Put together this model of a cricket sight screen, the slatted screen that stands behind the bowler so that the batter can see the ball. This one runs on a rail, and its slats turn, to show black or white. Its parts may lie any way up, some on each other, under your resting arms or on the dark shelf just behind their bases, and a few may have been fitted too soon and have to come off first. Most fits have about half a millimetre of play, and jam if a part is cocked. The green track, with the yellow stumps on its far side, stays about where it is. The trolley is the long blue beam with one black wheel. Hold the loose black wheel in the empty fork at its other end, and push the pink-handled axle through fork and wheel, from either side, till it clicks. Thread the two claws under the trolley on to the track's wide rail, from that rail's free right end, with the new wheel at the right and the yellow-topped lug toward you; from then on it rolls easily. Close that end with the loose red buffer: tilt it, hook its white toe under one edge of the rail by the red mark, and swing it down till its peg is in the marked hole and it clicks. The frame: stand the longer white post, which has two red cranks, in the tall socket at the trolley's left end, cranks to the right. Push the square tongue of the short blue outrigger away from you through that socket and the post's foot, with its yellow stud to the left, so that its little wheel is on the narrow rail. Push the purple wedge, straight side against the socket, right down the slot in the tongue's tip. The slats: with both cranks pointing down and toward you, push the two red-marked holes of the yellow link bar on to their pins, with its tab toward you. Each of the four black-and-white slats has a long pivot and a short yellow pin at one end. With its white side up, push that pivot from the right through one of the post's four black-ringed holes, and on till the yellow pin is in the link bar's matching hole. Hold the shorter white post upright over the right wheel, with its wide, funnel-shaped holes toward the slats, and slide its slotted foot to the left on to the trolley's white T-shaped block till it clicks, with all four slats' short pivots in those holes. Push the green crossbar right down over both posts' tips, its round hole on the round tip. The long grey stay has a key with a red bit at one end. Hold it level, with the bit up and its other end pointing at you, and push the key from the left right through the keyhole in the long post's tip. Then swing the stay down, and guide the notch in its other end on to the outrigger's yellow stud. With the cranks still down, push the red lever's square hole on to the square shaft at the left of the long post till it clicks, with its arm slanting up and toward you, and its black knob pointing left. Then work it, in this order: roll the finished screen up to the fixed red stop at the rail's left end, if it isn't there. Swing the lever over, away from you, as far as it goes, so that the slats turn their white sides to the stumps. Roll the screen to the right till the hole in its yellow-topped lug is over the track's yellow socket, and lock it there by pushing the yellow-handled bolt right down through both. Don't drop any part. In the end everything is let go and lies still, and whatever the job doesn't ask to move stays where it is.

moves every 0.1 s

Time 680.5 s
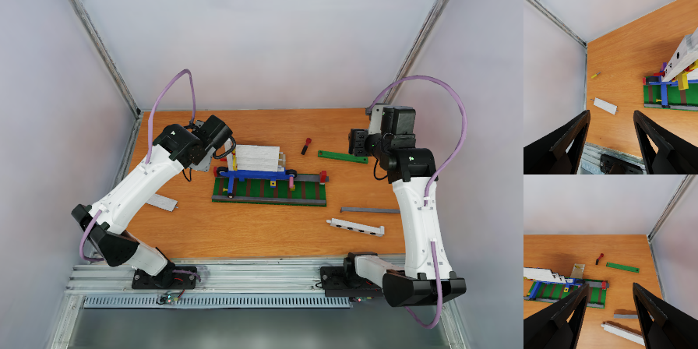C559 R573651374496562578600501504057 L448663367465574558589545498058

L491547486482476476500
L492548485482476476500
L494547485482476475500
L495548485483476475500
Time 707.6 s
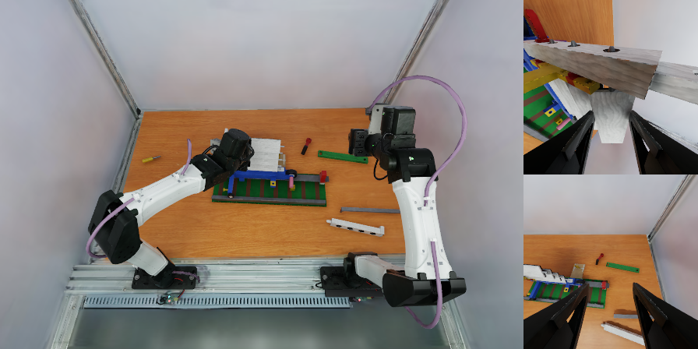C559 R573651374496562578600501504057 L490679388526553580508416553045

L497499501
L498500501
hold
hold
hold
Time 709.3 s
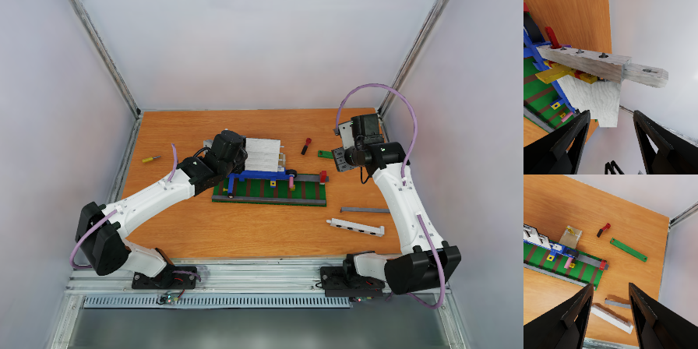C559 R566675373497582558595484528046 L487672382527552581508415552058

R496542485484487485500 L515489491505507504500
R495548481482484484500 L527501493507512509500
R495551479480483483500 L537509494510516511500
R497549477480483483500 L541521495512518512500
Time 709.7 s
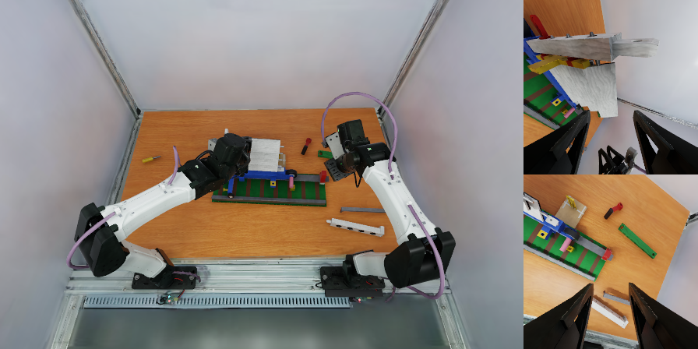C559 R563687370500590544587478545046 L492671379532549581518413545058

R499544476481483483500 L542535495511518514500
R501534479485486486500 L534532496509515512500
R502531477485486486500 L533528494511515510500
R503531476485486486500 L533525492512516509500
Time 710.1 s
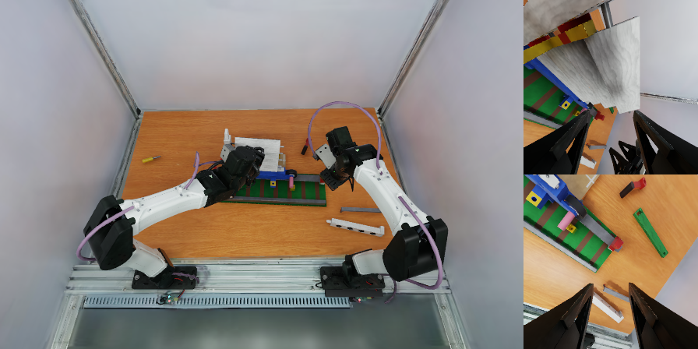C559 R562696366504594534578475557046 L499681377537548580534413537058

R503529477486487487500 L531524491511514507500
R504530475485487487500 L530532488510515508500
R505528475485486487500 L528534486510515508500
R505526475485486487500 L525533485510514507500
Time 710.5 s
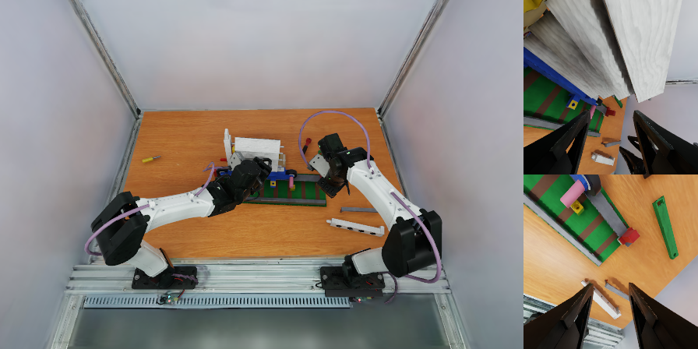C559 R561703362509596526569475568046 L505690374542545579546415524058

R506527473484486487500 L523536484508514507500
R507527471483485486500 L520536483507513506500
R508525471484486487500 L516534484506511505500
R509526468483484485500 L513534485504510505500
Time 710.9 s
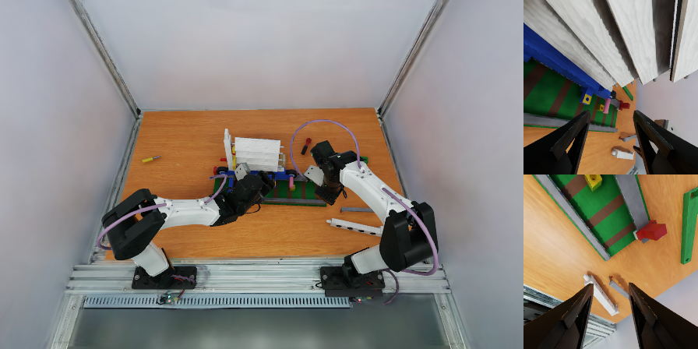C559 R561710357516597516556478579046 L507704369546546576557419514058

R511526467482483485500 L510532487503508504500
R511520472485486487500 L509521491502506502500
R512518472484486487500 L509513493502505501500
R512516472485486487500 L511504495501504499500
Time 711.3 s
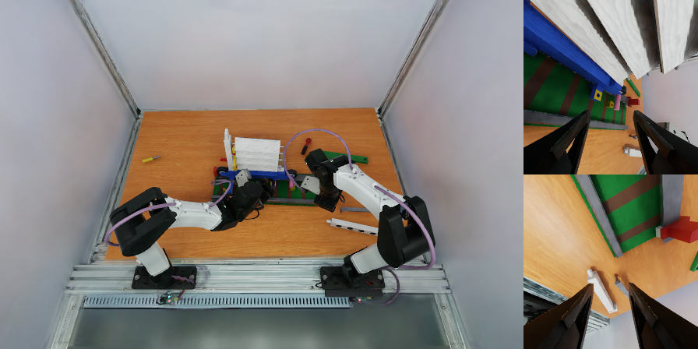C559 R561715353521597510546481587046 L507710367547547575561421511058

R512516471484486487500 L511502495501503499500
R513515470484487488500 L509504494500503499500
R514511474486489489500 L509505494500503500500
R513509476487490490500 L507505496
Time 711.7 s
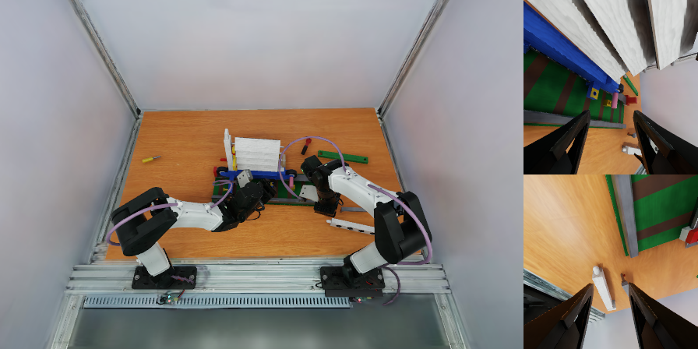C559 R562719348527596504535487593046 L509710366549545575560421509058

R513508477488491490500 L504504498
R512507478489492491500 L502502499
R512506478489493491500
R512506478489493491500
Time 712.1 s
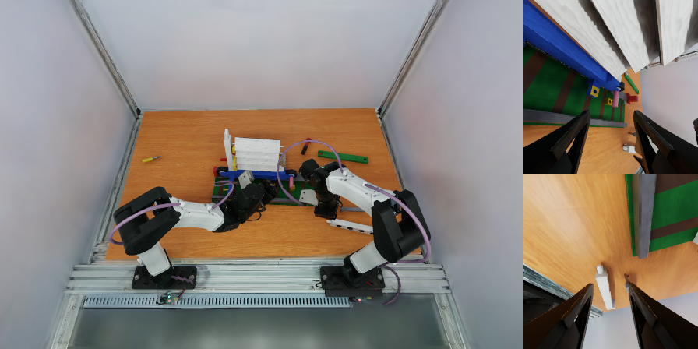C559 R563721346530595501530489595046 L510711366549545574560421508058

R512505479489494491500
R512504480490495492500
R512502482491496493500
R512501483492496493500
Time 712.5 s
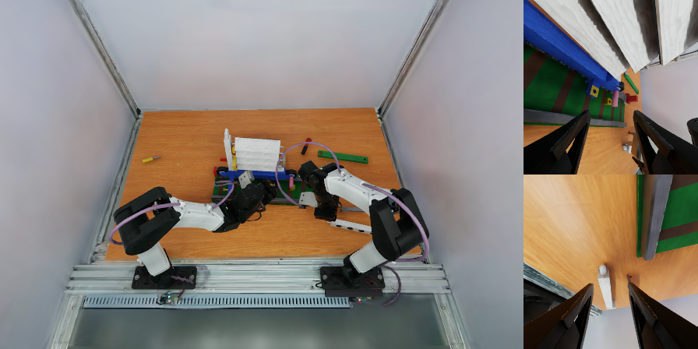C559 R563722345531595500528491596046 L510711366549545574560421508058

R511500484492496493500
R511500484492497493500
R510500486493497494500
R508500489495498496500
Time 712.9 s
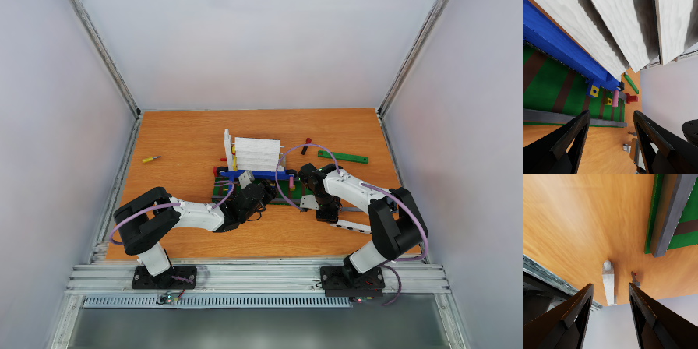C559 R565722342536593496525495597046 L510711366549545574560421508058

R505499493497499497500
R502499497
hold
R499500502
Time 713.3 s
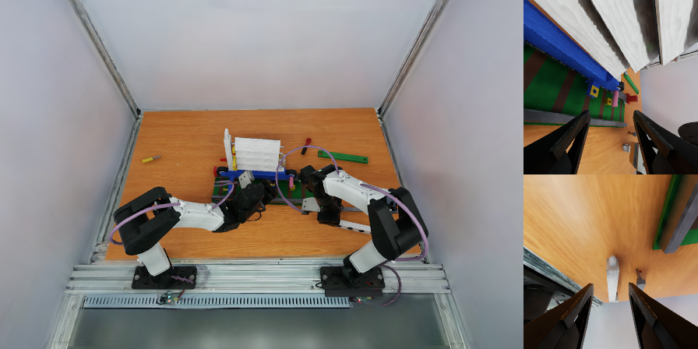C559 R566722341538592494524497597046 L510711366549545574560421508058

R498500502
R498500502
R498500502
R498500502
R498500502
R498500502
R499500502
R501504504
R503509505501501502500
R504513505
R506515503
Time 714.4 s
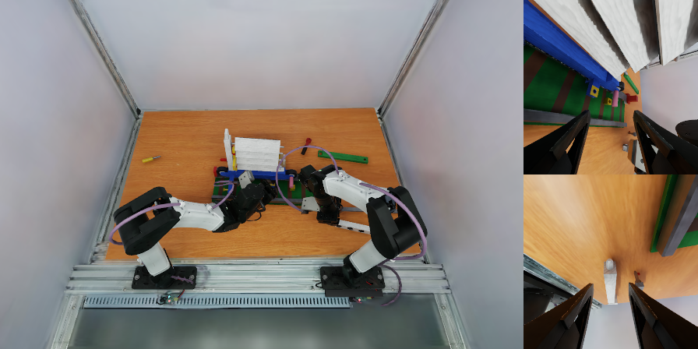C559 R566724342537593495525496597046 L510711366549545574560421508058

R507516500
R507515500
R506514500
R506513500
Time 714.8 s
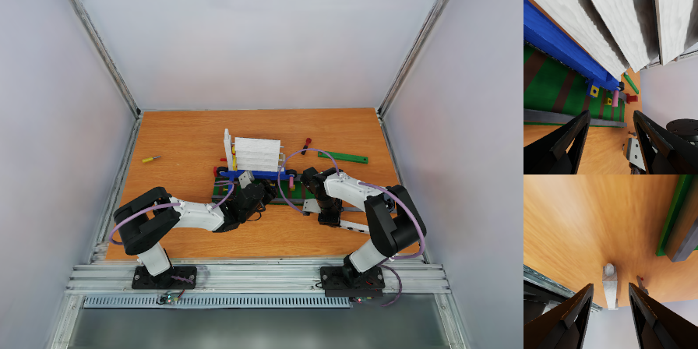C559 R568728341537593494525496597046 L510711366549545574560421508058

R505511500
R505510499499499500500
R506510498
R507510497498500500500
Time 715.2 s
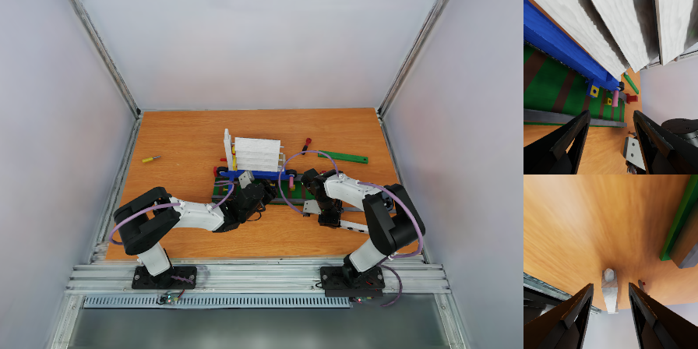C559 R568730341537593494525496597046 L510711366549545574560421508058

R507507497
R505505498
R503503499
R503503498
